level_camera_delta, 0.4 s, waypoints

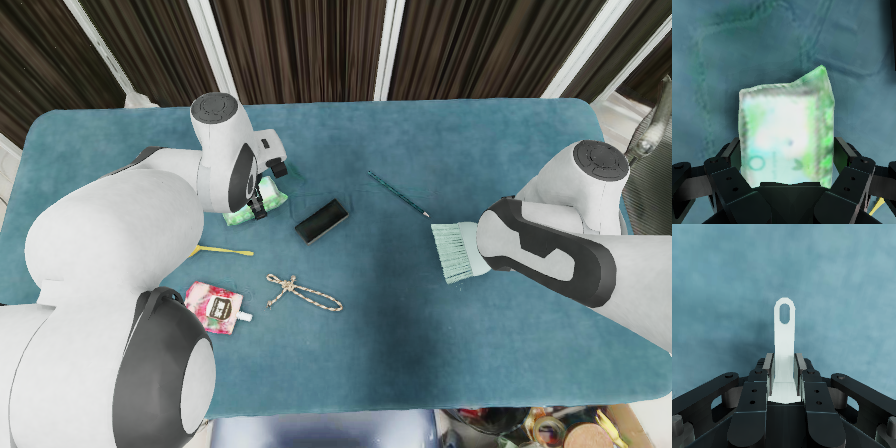R 337 800 276, -1 100 1, 17 1 -99, 18. L -178 854 392, 0 100 0, 42 0 -91, 76. Camera 878, 0 93 36, 100 0 0

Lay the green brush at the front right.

R500500500500500500482 L504449497500501500460
